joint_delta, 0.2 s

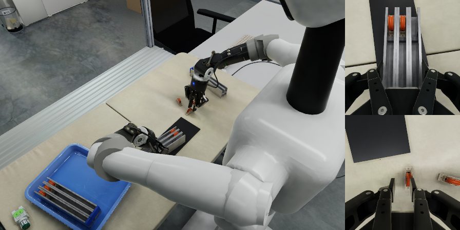R joints -62 -38 90 -70 37 -40 42, 419 -234 47, 4 22 -98, 98 -18 0, 28. L joints -74 16 -120 -65 -31 -35 -5, 389 21 43, -10 -53 -84, -98 18 0, 64. Camera -22 428 881, 43 -50 -75, -76 -65 0

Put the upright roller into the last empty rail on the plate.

R478498530516497496478501 L500500500500500500500459
